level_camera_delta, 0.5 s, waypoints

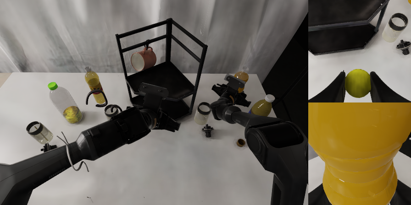R 350 600 536, 57 36 74, 79 1 -62, 60. L 2 476 320, 26 75 60, 92 -1 -39, 32. Camera 717, -2 79 62, 100 3 0

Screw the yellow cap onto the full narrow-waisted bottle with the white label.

R471431433505519499460 L501500500500500500497
